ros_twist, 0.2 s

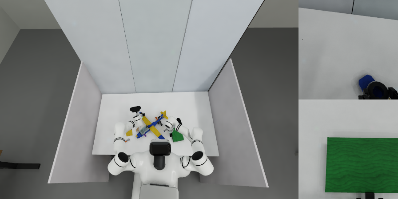R 304 -129 51, 2 -9 -100, -98 -21 0, 30. L 496 149 59, 49 -3 -87, 14 -98 11, 44. Camera -90 41 1522, 46 2 -89, 0 -100 -2

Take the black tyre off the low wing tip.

right_twist: {linear: {x: 0.000, y: 0.000, z: 0.000}, angular: {x: 0.00, y: 0.00, z: 0.00}}
right_gripper: {position: 0.032}
left_twist: {linear: {x: 0.000, y: 0.001, z: 0.000}, angular: {x: 0.00, y: 0.00, z: 0.00}}
left_gripper: {position: 0.000}
